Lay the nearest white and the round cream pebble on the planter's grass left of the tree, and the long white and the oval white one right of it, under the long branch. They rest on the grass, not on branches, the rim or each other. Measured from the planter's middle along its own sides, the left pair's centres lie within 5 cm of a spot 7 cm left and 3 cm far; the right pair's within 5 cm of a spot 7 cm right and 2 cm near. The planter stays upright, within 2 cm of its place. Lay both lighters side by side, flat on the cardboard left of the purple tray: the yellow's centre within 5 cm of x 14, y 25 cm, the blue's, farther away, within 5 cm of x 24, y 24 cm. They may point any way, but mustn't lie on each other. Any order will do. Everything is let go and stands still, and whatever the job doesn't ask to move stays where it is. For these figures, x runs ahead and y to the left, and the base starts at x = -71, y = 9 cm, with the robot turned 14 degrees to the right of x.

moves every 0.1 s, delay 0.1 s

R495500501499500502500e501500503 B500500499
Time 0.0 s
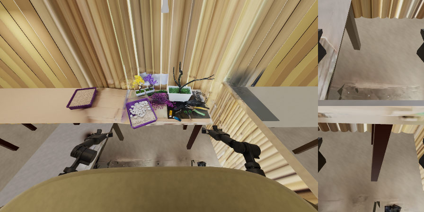C545 R603693379499565576600499502079e607640245 L392698372495568573600502504077e393640239 E500545

R476502504497498507500e505498511 L497500500
R457503508494496514500e510496522 L497500500
R443503509490495519500e515493533 L498500500
R435502504486495521500e519489542
R435500496481495520500e523483548
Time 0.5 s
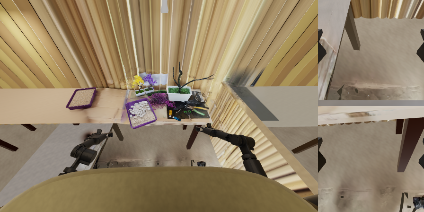C545 R581695382477573564597525505079e613635257 L392698372495568573600502504077e393640239 E500545

R444497486476496519500e526476553
R460494476473498516500e528469553
R480489469470500511500e530462551
R501484464468503507500e530456549
R519476463467508504500e531452543
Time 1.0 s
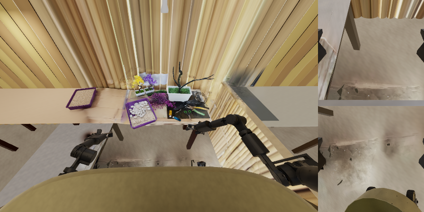C545 R565692368456587521587547483079e627619282 L392698372495568573600502504077e393640239 E500545

R533469464468511501500e530449536
R541462468471513499500e528449528
R544458472474514498500e525453520
R541458476478514498500e521458514
R533461481483513498500e518465508
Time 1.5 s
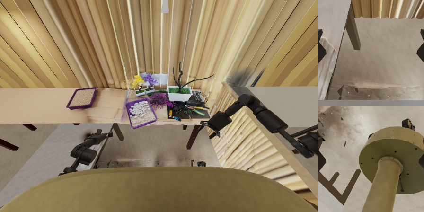C545 R585673352457589485577527442079e639597297 L392698372495568573600502504077e393640239 E500545

R524470486487510499500e513474505
R513482492493505499500e506485503
R505494496497502499500e502495501
R500501497
R499502497
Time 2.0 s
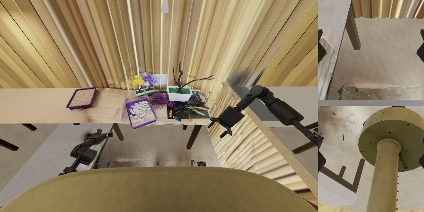C545 R593664349457588479571518432079e644587299 L392698372495568573600502504077e393640239 E500545

R499501498
R498501498
R498501498
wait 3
B503504504
B507507509
B510510513
B513513514
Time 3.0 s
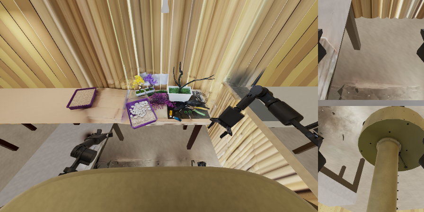C545 R592664350457588478571518432079e643587301 L390698372495568573600502505077e392640239 E500545

B514514516
B514514517
B514514517
B514514517
B514514517
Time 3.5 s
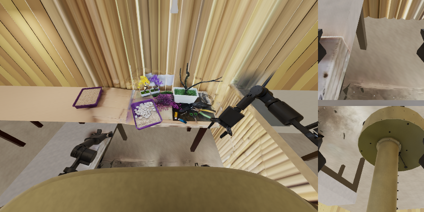C545 R591668346457588478571518432079e643591297 L390702367495568573600502505077e392644234 E500545

B514514517
B514514517
B514514517
B514514517
B514514516
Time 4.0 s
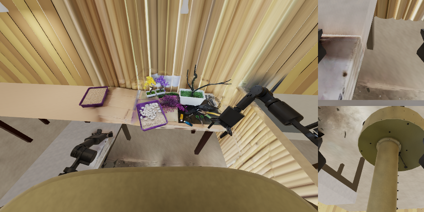C545 R590663350457588478572518432079e642586301 L389696372494568573600502505077e392638238 E500545

B514514516
B514513516
B514513517
B514513517
B513514517
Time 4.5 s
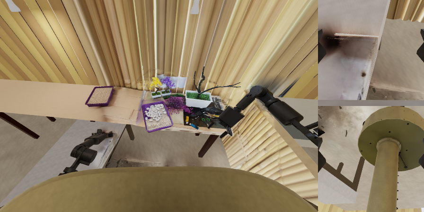C545 R597664347457588478571518432079e648587298 L396698370495568573600502505077e398640236 E500545

B513514517
B514514517
B514514517
B514514517
B514514517
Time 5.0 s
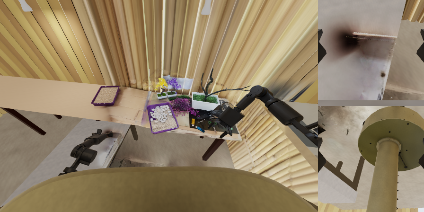C546 R588661347458588478572518433079e641585298 L387695367494568573600502506077e391637233 E500545

B514514517
B514514517
B514514517
B514514516
B514514516
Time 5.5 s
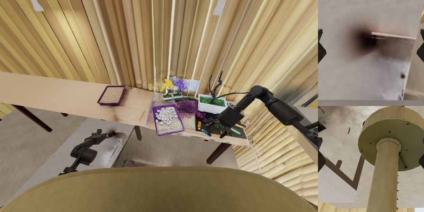C545 R591664347457588478572518432079e643587298 L390697368495568573600502505077e393639235 E500545

B514513516
B514513517
B514513517
B514514517
B514514517
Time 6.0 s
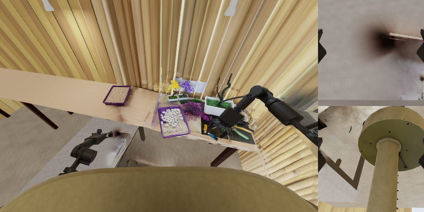C545 R589662346457588478571518432079e641585297 L388695369495568573600502505077e390637236 E500545

B514514517
B514514517
B514514517
B514514517
B514514517
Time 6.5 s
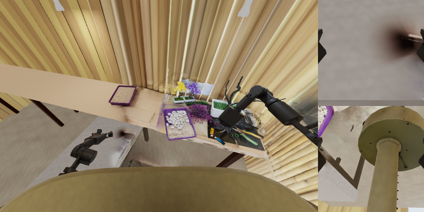C545 R592664348458588478572518433079e645587299 L391698368494568573600502506077e395640234 E500545

B514513517
B514513517
B514513517
B514514516
B514514516
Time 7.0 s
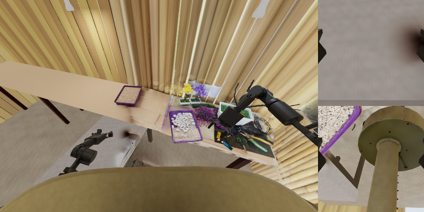C545 R590663348457588478571518432079e642586298 L389696370495568573600502505077e391639236 E500545

B514514516
B514514517
B514513517
B514513517
B514513517
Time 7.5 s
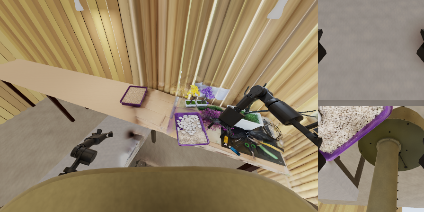C545 R591664348457588478571518432079e643587299 L390697370495568573600502505077e392639236 E500545

B514514517
B514514517
B514514517
B514514517
B514513517
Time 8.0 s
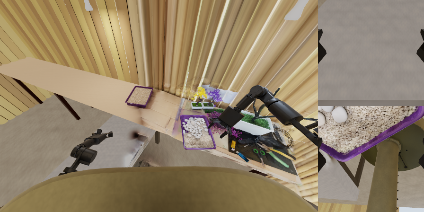C545 R590662344458588478572518433079e643585296 L389695363494568573600502506077e393637230 E500545

B514513517
B515513516
B514513516
B514514517
B514514517
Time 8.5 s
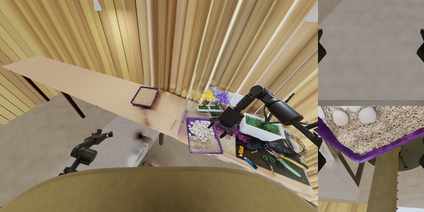C545 R590659348457588478571518432079e642583299 L389693370495568573600502505077e392635236 E500545

B514514517
B515514517
B515513517
B515513517
B514513517
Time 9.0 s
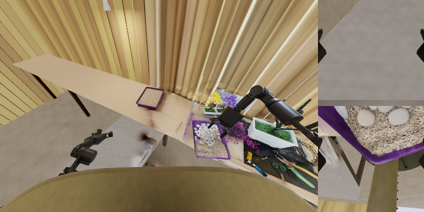C546 R593667347458588478572518433079e645590298 L391701367494568573600502506077e395643233 E500545

B514513517
B514514517
B514514516
B514514517
B514513516
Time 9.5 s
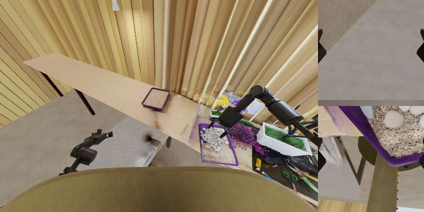C545 R590663350457588478572518433079e642586301 L389696371494568573600502505077e392638237 E500545

B514513517
B514513517
B514513517
B515514517
B515514517
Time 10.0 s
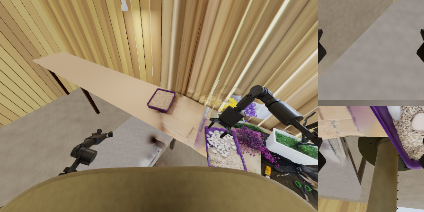C545 R589663347457588478571518432079e640587298 L388697370495568573600502505077e390639236 E500545

B515514517
B514513517
B514513516
B514513516
B511510512
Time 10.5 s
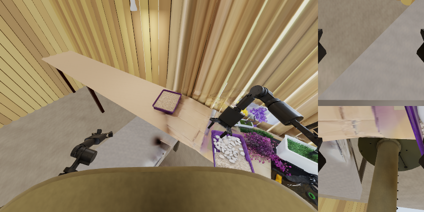C546 R592666346457588479570518431079e643589296 L391700371496568573600502504077e392642237 E500545

B507506508
B504503504
hold
hold
hold
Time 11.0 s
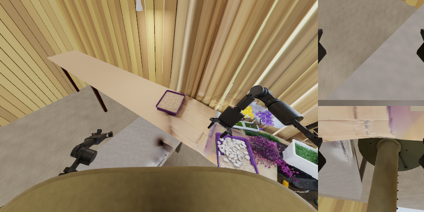C545 R591666347458588478572518433079e643589299 L389699367494568573600502506077e393641234 E496544

hold
E328483
E328483
E370492
E440499
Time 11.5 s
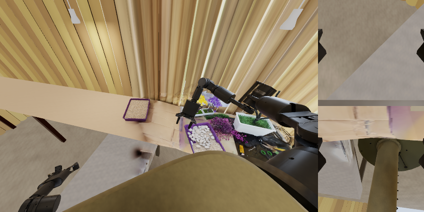C542 R542668376469588464592518464079e608591350 L347702320467568565590502542077e400644198 E475542

E486500
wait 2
Re500500500
R498500500501498500500e500497501
R496500499503496500500e499494502
R493499497505495499500e499491503
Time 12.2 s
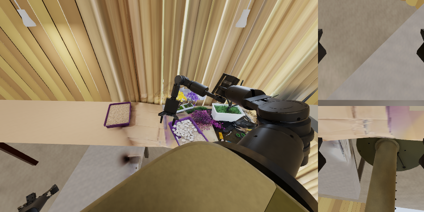C541 R509661378479589459598518487079e579582368 L331695284455568557580502560077e408637175 E466541

R493499496506494498500e498488504
R493500495507493498500e498485505
R495500494507493498500e498483505
R497500492507492497500e498480505
R500501491507491496500e497477505
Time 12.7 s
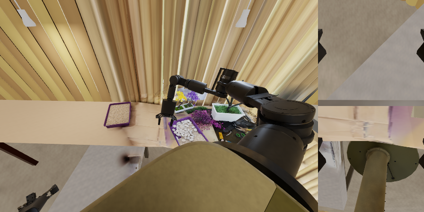C541 R506661375487594468599514501079e579574370 L331695284455568557580502560077e408637175 E466541

R503502490507491496500e498475505
R508504490507492496500e500474505
R515505490507492495500e501472504
R520505490506493494500e501471503
R525505491506494494500e502470502
